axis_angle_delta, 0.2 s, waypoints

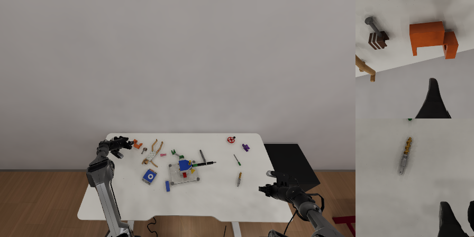R 221 -357 184, 41 0 -91, -16 -98 -8, 23. L 571 432 90, 65 -37 -67, 53 85 5, 46. Camera -49 76 1019, 67 2 -75, 1 -100 -2

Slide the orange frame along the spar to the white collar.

right rotation: 0.22 -0.71 -0.67 0.1; gripper: 2.4
left position: 1.0 0.8 -1.7; rotation: -0.49 0.18 0.85 5.5; gripper: 4.6
